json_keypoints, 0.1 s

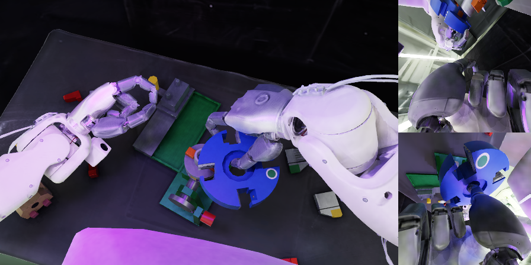R 409 0 231, -17 20 -96, -77 -64 0, 51, tips -50 -64 202, -48 -126 203, -21 -75 99, -2 -79 92, 15 -87 82. L 457 152 246, 17 -99 -4, 98 16 10, 0, tips -37 93 188, -38 99 190, -20 75 102, 0 77 96, 19 83 84. Camera 187 3 796, 38 9 -92, 24 -97 0
{"right": {"points": [429.3, -24.4, 346.5, 436.3, 22.6, 230.7, 381.8, -23.0, 230.7], "thumb": [-49.5, -63.7, 201.8], "index": [-48.2, -125.7, 202.7], "middle": [-21.0, -75.3, 98.9], "ring": [-2.2, -78.8, 92.5], "little": [14.8, -87.0, 81.6]}, "left": {"points": [436.8, 270.0, 250.6, 466.6, 153.4, 246.6, 447.0, 150.2, 244.5], "thumb": [-36.9, 93.3, 188.2], "index": [-38.3, 98.5, 189.6], "middle": [-19.7, 74.7, 102.0], "ring": [0.4, 76.6, 95.6], "little": [18.7, 83.1, 84.4]}}

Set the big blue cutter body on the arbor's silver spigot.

{"right": {"points": [433.3, -10.4, 350.8, 422.9, 22.0, 235.0, 403.2, 5.3, 234.9], "thumb": [-49.6, -63.4, 201.9], "index": [-48.1, -125.5, 202.7], "little": [14.7, -87.1, 81.6]}, "left": {"points": [436.5, 269.8, 249.5, 466.2, 153.2, 245.6, 446.6, 149.9, 243.6], "index": [-38.2, 98.4, 189.5], "middle": [-19.8, 74.8, 101.9], "ring": [0.3, 76.7, 95.5]}}
